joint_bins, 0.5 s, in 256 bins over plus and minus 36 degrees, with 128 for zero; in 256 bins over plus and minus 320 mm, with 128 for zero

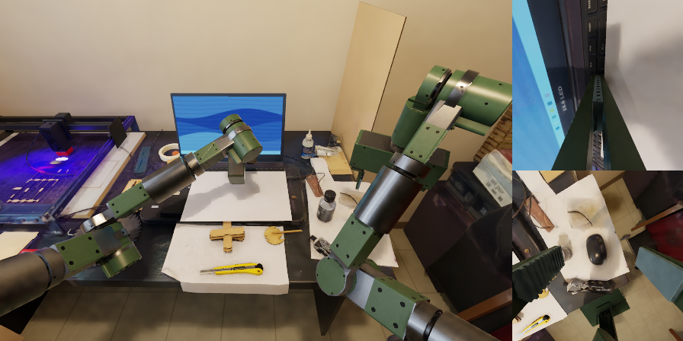R joints 153 -121 -70 -106 -66 131 -15, 545 -290 156, 23 -14 -96, -51 -86 0, 86. L joints -143 -103 146 -71 -12 93 33, 755 50 49, 51 -1 -86, -86 0 -51, 0. Torso joints 572. Base. Head 0 40. Camera 137 -1 559, 77 0 -64, -1 -100 0

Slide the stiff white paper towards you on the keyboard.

128 128 128 128 128 128 128 255 136 128 127 111 136 140 127 0 128 128 128 128 128 128
